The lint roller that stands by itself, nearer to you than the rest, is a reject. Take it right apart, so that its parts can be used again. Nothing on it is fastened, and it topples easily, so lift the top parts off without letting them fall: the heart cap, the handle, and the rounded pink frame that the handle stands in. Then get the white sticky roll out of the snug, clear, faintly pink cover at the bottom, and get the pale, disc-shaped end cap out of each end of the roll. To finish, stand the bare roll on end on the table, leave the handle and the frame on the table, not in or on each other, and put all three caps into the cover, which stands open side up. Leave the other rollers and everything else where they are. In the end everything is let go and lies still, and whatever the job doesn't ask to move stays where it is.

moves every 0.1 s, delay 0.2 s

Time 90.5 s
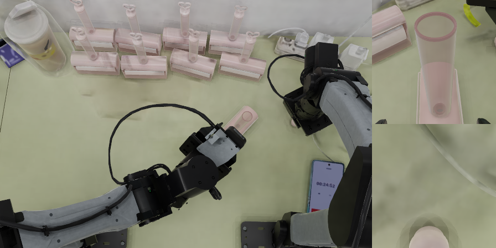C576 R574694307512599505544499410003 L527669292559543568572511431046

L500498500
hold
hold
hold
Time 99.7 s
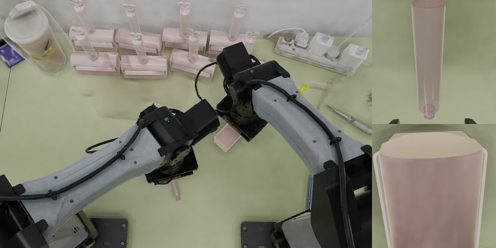C576 R535688302500600499571500430052 L496682272503599486596501528033

R500500500500500500488
R500500500500500500495
R500500500500500500495
R500500500500500500495
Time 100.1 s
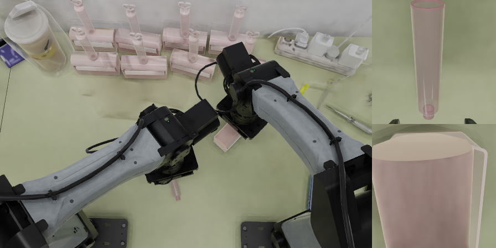C576 R534688302500600500571500430036 L497682272503599486596501528033

R500495500500500500505
R500490500
R500486500
R500481500
R500479500
R500478499
R501481499
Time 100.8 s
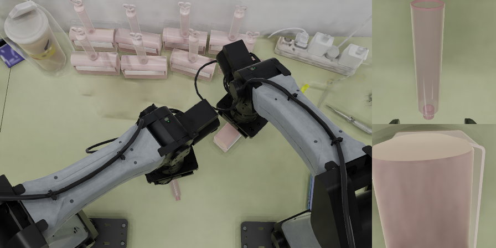C576 R534687302500600499571499430036 L497682272503599486596501528033

R501485498
R501488498
R500489499
R500489500
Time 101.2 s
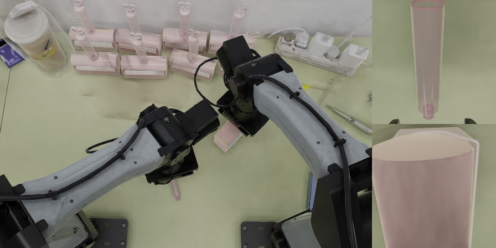C576 R534684302501600498571498430036 L497682272503599486596501528033

R500489500
R500491500
R500494500
hold
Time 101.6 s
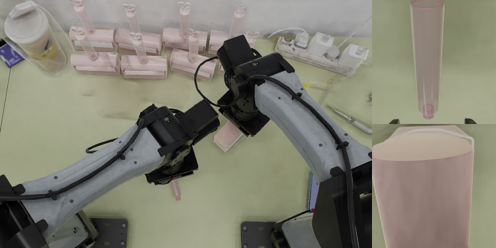C576 R534682302500600499571499430036 L497682272503599486596501528033

hold
hold
hold
R500491500 L507499504509512498479
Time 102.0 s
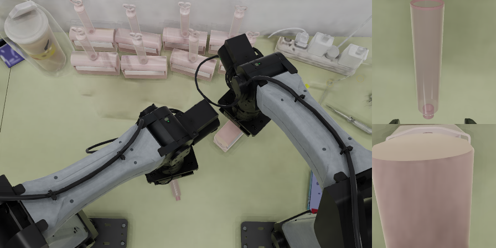C576 R535681301500600500571500430036 L497682272503599486596501528033

R501481499 L514498508519523495479
R511478490 L520496512527532493489
R521481479499500500500 L521497514531536493500
R535496464495500497500 L520500518533537494500
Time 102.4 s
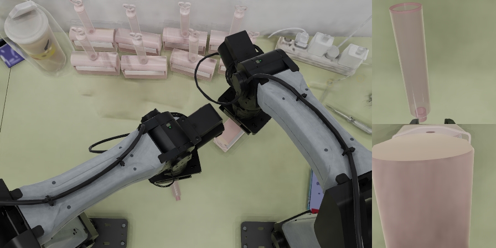C576 R534678302500600500571500430036 L500681273506600494599495516013

R545513454492499494500 L521501521534538495500
R542532455491498494500 L523499522535538494500
R535540463493497495500 L526496523536538493500
R522538479496496497500 L529494523537539492500
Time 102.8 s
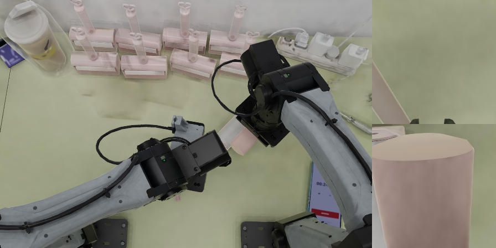C576 R544676293501600499569498428036 L505681274516597518596488476013

R512534493500496498500 L531492523537539491500
R505528503503497500500 L525492519529528493500
R503526505503498500500 L519491515520517495500
R502519505 L514491511513509496500
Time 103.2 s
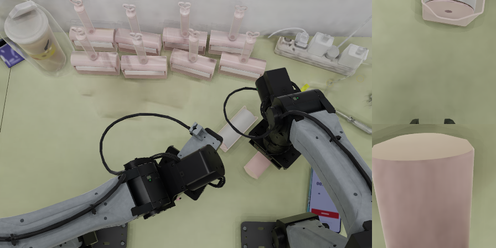C576 R551686284504600492570491429036 L511681278533587536580494440013

R502514503 L509494507508505497500
R502510502 L505497505506502498500
R502509499 L503499504504501499500
R503509497 L501500503503500499500
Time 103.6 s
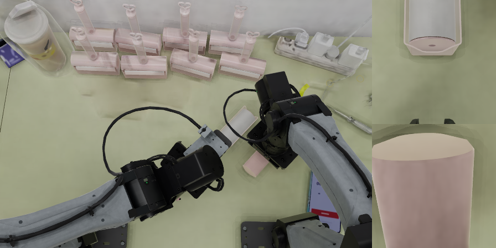C576 R551689285504600495571494429036 L515679281540582541572499431013

R503509496
R503507497
R502504499
hold
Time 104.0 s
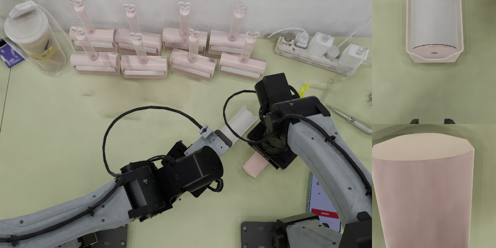C576 R551691285504600495571493430036 L515679282541580543572501431013

hold
hold
hold
R500499499500500500515
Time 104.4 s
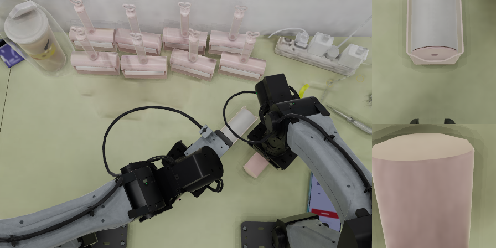C576 R552692285505600495571493430036 L515679282541580544572501431013

R500499500500500500515
R500491500499500500510
R500483500
R498476512495500506500 L502504501
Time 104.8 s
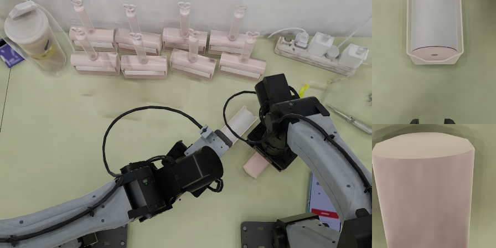C576 R552692285505600495571493430050 L515679282541580544572501431013

R497472525491500511500 L503507502
R493480545483500522500 L509517507
R488491553476499530500 L514528511
R483499554473498535500 L516534513
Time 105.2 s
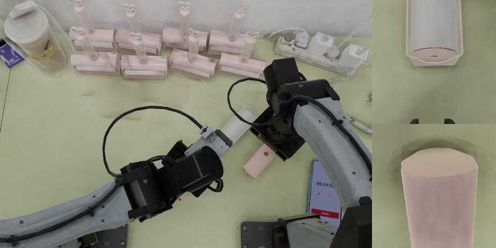C576 R553686292500600491570493429050 L516679282542579544572500431013

R479500549473497537500 L516531515
R477503526479497531500 L514517513
R476508507483498524500 L511506509501501497500
R479501489487499516500 L507501504
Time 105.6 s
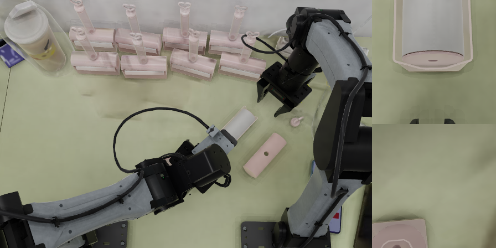C576 R553690315474591469571496429050 L519689285539581543572502431013

R484494491492500511500 L504502503
R488490495496501507500 L502503502
R490489497497501506500 L501504501
R491490497497501505500 L501504501
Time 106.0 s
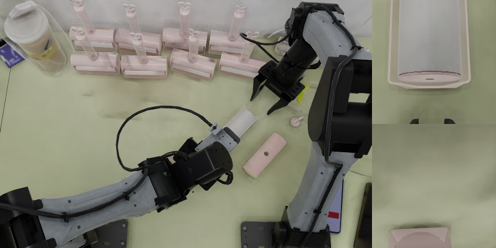C576 R550694315463583459572498431050 L521689286541580544572501431013

R491490497497501504500 L500504501
R493493497497501503500 L500502500
R495495497498501502500
R496498498
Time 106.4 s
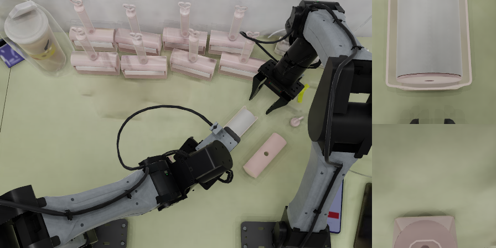C576 R549692315460582459572500430050 L521690286541580543572501430013

R498499499
hold
hold
hold
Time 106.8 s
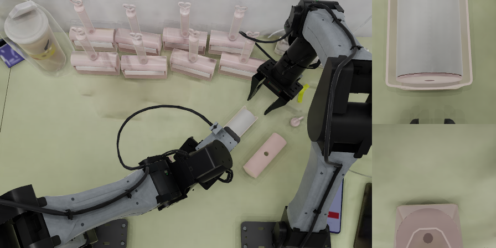C576 R548691314459581458571500430050 L521690286541580543572501430013

hold
R497506497500500500463 L503505504
R493511494500500500463 L506510507
R490511491500499500480 L509511510
R489508492 L511506512
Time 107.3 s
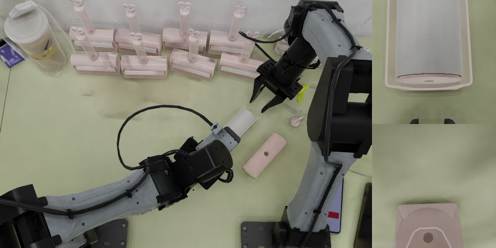C576 R547691314459580457572499430024 L521691286541580543572501430013

R490503495503501500500 L514497513
R491498496504502499500 L516490513502500496500
R494495500505502499500 L513490510502500497500
R496495501505501500500 L510492508501500497500
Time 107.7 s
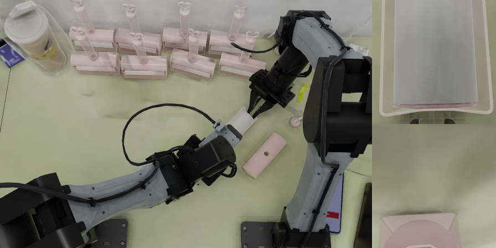C576 R544695309459578453573497432014 L522695289539582542572502431013

R497496500 L509491507502500497500
R497497498 L509491507502500497500
R497495498 L509489507502500496500
R497494498 L509486507503500496500
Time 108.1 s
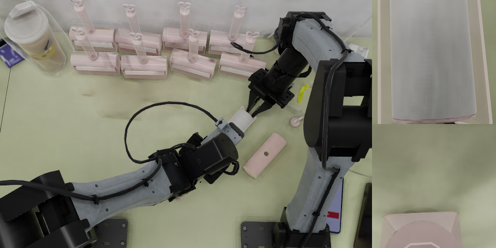C576 R544694310460580456572499431014 L523695289539582542572501430013

R498492498 L510478507505500494500
R498490498 L511471508506500492500
R498486498 L511465508507500492500
R497482497 L511460508507499491500
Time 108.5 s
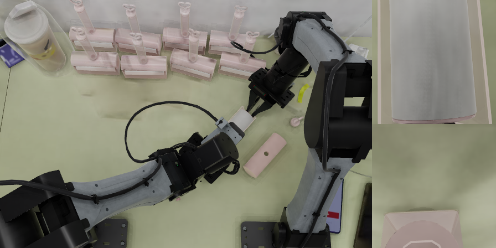C576 R544694310460581457572500431014 L523695290539582542572502430013

R497479496 L510459507507499492500
R496478495 L510461507506499493500
R493481490 L507468504506499494500
R490485486497501500500 L504474501505499494500
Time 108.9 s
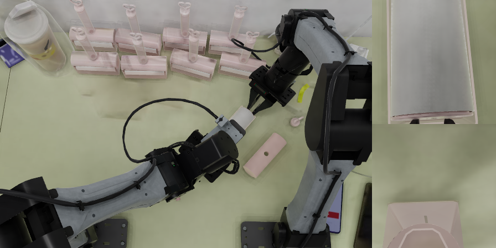C576 R544692311460582459572501431014 L523689290541580544572501430013

R484488478496501500500 L498480495504499495500
R479490473496501501500 L493482490504500495500
R477493472495501501500 L490485487504499494500
R477493474495501502500 L490486488505498494500
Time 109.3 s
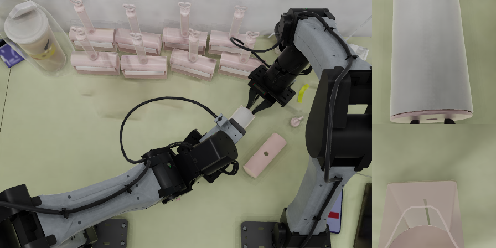C576 R542689310461583461572501431014 L522685289541580544571502430013

R482498481496502503500 L494489493505498494500
R486501486496502503500 L497493498504497494500
R489506491497502504500 L501499502504497494500
R491509495498502504500 L503504504504497494500
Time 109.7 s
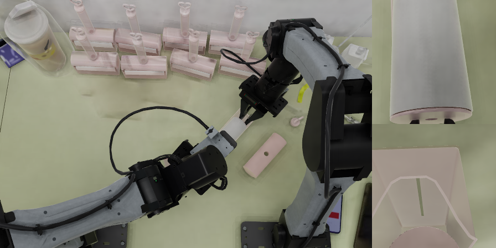C576 R538690304463583458573499432014 L518685283542579544570502429013

R492510495498502504500 L505505505504497494500
R493509496498502503500 L506506506504497495500
R495508498497502503500 L505502505503497495500
R497507499496501503500 L505498504503498495500
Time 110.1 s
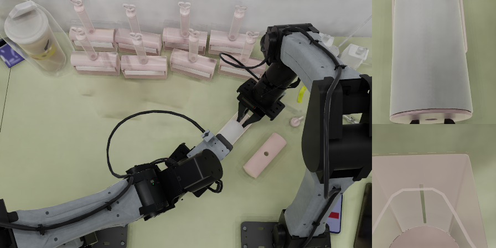C576 R537692303462583459573500431014 L517688282543579544570502429013

R501507502496501503500 L501495501503498495500
R504508506496501503500 L498495498503498496500
R509495511497501503500 L496491497501498498500
R513483515 L494488496498498502500
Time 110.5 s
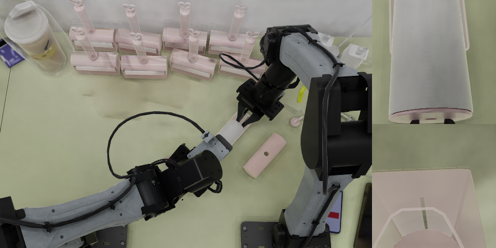C576 R537694304461582459572499431014 L517689283543578545571501429013

R523475516503502497500 L495480498490498509500
R530472511505504492500 L498472500484498516500
R544479500512509480500 L497479499486498514500
R556480497520514470500 L487500493488499513500
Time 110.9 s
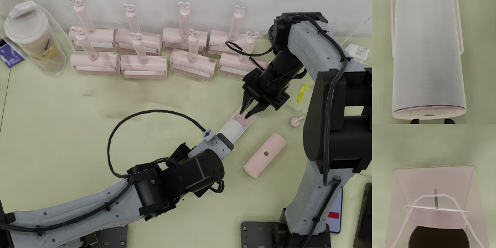C576 R540689309459582460571501429014 L518684283542580543571500430013

R564484496526518462500 L477518486490499512500
R569490503530521458500 L480517488493499509500
R566501509529520460500 L486512493495499506500
R563507513527519462500 L489509494496499504500
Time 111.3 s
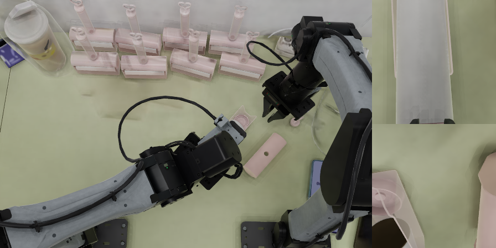C576 R553682304476595478561497421014 L520678284536586537571500430013

R547506518520514473500 L491508496497499504500
R532502521515509482500 L494506497498499502500
R522499522511506489500 L497503499
R516499517508504492500
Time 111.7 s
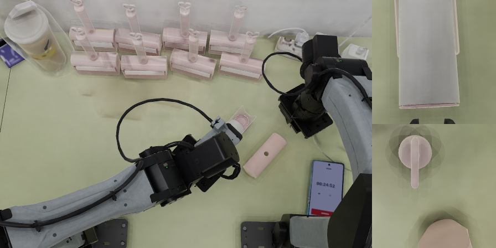C576 R566683301503600498549496413014 L517680282533588534571500430013

R513499513506503493500
R512499511506503494500 L501499501
R510499509505502495500 L501498501
R507499506503501497500
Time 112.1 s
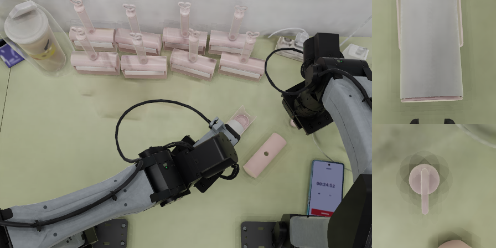C576 R569683304509600502546498411014 L516681282532589533572500430013

R503499503
hold
hold
hold
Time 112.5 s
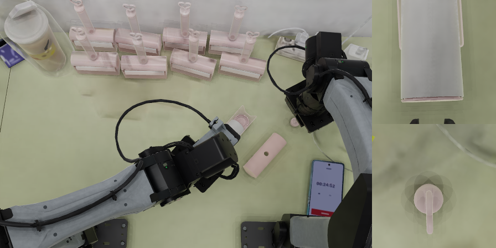C576 R571683306512599505545499411014 L516681282532589533572500431013

hold
R502507501500497501521 L506500505497500504540
R504514502500494501521 L510502510493499507540
R506521503500492501511 L514505513490499510527
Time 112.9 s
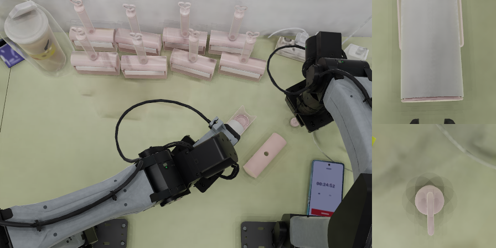C576 R571683306512599505545499411018 L516681282532589533572500431023

R505524505499491501500 L513507512489500511508
R502528506499492501500 L508513507490501509500
R499530506499494501500 L504518503493501507500
R498523504500496501500 L502522501495502505500
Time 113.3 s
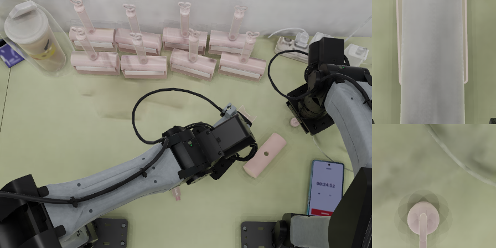C576 R573688306513599506549499413034 L521683287524593526574500433059

R498514504500497501500 L504523502497502503500
R498507505 L505516503
R498505503 L504510502
R498505501 L502505501
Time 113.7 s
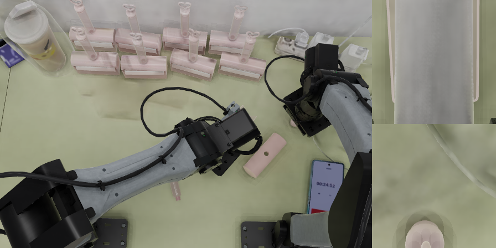C576 R574693306513599506551499414034 L522689288519596521574500433059

R498505501499498502500 L501504500
R498505501 L499505499
R498503500 L499505499
R498502500 L499505499
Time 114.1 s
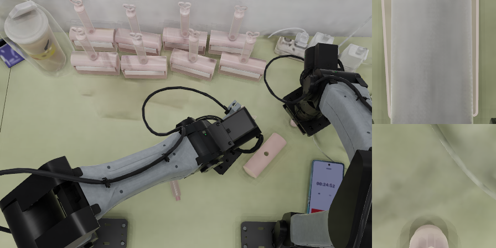C576 R574694307513599506552499414034 L523690289520595522574500433059

L499504499
L499503499
hold
hold
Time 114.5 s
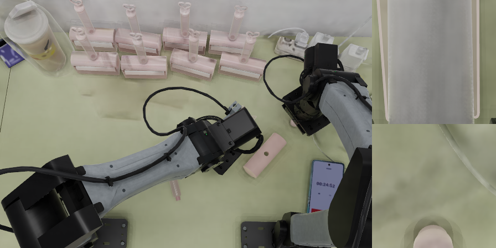C576 R573695307511599507552500415034 L523691289520596521573500432059

hold
hold
R500500499499500499467 L500500500500500500478
R500500499499500499467 L500500500500500500478
R500500500500500500487 L500500500500500500488
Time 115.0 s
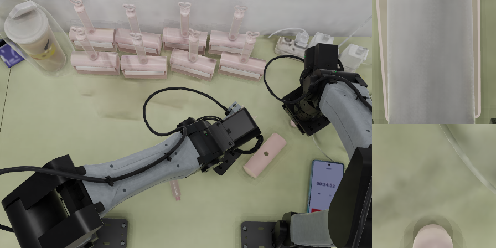C576 R573695307511599506552500415024 L523691289519596521573500432055

R501504497
R501501497
R501502496
R501502496 L501492501495500505507
